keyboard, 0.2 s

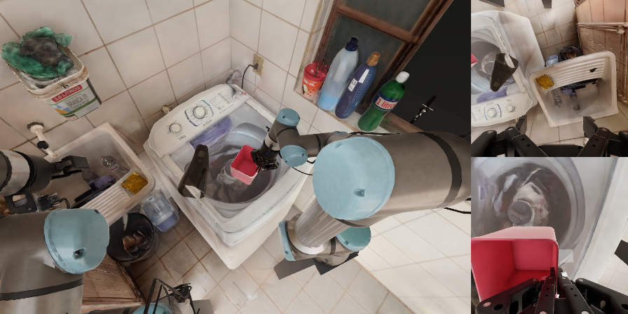R 103 868 478, -24 96 -12, 84 15 -52, 4. L -407 482 247, -18 89 43, -91 2 -41, 88. Camera 1081, 0 85 53, 100 0 0

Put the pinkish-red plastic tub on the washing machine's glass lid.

R> d1 f2 x4
